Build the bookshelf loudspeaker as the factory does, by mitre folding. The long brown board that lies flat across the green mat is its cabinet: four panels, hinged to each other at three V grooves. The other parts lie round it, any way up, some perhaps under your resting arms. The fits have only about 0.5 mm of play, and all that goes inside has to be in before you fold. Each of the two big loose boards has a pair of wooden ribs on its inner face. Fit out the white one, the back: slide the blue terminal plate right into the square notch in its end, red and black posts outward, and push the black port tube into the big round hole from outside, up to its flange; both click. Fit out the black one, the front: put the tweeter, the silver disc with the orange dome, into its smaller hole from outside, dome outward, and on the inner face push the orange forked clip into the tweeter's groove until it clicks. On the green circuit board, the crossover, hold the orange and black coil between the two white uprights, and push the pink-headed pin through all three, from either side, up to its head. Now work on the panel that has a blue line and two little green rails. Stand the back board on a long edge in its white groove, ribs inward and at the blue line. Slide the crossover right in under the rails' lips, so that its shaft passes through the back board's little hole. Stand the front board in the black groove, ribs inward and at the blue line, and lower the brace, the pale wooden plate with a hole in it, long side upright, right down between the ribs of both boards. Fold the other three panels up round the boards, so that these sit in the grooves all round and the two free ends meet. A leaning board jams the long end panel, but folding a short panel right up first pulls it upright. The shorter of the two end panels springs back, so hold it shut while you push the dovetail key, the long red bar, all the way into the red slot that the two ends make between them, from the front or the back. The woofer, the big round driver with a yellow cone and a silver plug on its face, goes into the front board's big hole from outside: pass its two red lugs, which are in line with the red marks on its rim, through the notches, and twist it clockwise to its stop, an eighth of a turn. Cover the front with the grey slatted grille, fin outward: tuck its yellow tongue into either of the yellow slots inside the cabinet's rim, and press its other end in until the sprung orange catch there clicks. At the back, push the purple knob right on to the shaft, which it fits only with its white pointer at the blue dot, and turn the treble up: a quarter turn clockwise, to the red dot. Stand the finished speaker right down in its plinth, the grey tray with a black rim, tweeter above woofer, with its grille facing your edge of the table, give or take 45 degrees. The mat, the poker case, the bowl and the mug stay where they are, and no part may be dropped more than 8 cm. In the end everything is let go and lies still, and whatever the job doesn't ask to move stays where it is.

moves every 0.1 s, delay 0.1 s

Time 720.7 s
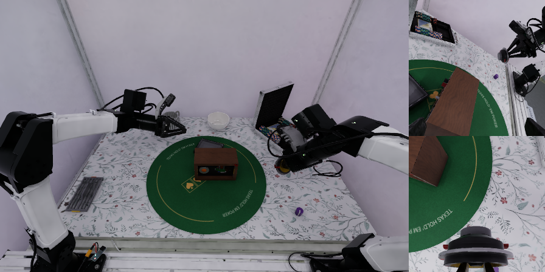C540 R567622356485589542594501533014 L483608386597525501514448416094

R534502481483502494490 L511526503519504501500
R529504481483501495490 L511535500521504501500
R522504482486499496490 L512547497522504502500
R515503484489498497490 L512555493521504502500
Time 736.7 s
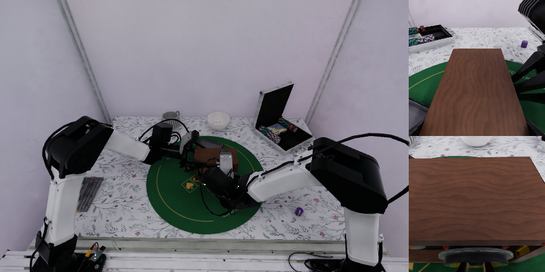C540 R517650371501547588600500499015 L501640383596526500500499400086

R503500506
R503500506
R501500506
R500500506
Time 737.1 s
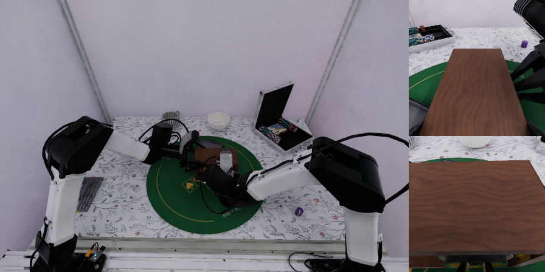C540 R517651373502547588600500498015 L501640383596526500500499400086

R500499508
R500498510
R500500500
R500500500500500500490
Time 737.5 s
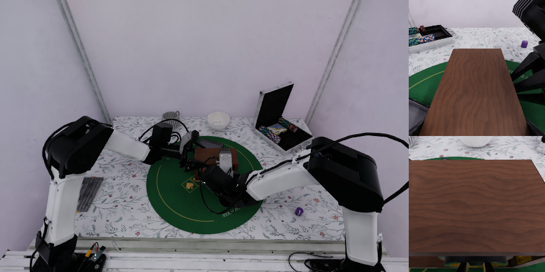C540 R517651373502547588600499499015 L501640383596526500500499400086

hold
hold
hold
R500500500
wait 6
R500499500
R500499499
R500498500
R501497500
R501497501
R501497502
R501497503
R501497504
R500497505
R500497506
R501497506
R501497506
R500497506
R500497506
R500497506
R500497506
R500497506
R500497506
R500497504
R500497501
R500497500
R500497498
R501497497
R501497496
R501497497
R501497497
R501497497
R501497497
R501497497
R501497497
R501498497
R502498498
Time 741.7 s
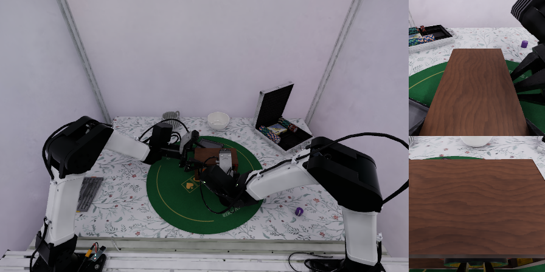C540 R517651373502548588600499499015 L501640383596526500500499400086

R502498499
R502498499
R502498499
R502498499
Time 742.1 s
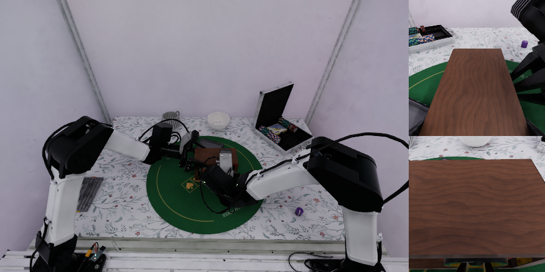C540 R517651373502548588600499498015 L501640383596526500500499400086

R502498499
R501498499
R501499499
hold
hold
